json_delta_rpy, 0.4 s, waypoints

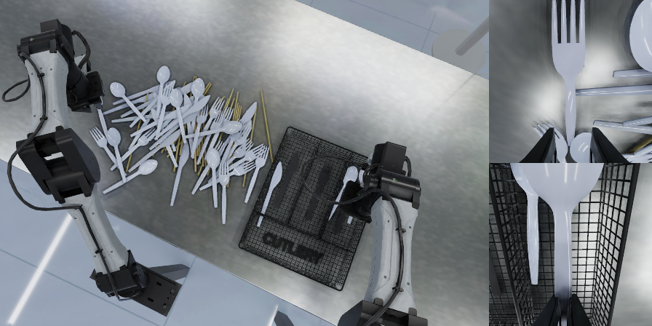R 374 -167 80, -1 1 -100, 5 -100 -1, 8. L 335 517 60, -8 -8 -99, 70 -71 0, 25. Camera 166 18 1002, 21 10 -97, 43 -90 0

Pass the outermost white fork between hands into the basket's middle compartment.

{"right": {"position": {"x": -0.8, "y": -1.5, "z": -6.4}, "rotation": {"roll": -0.2, "pitch": 0.4, "yaw": -0.5}, "grip": 0.00}, "left": {"position": {"x": 0.6, "y": 1.0, "z": -5.4}, "rotation": {"roll": 0.0, "pitch": -0.2, "yaw": 0.0}}}
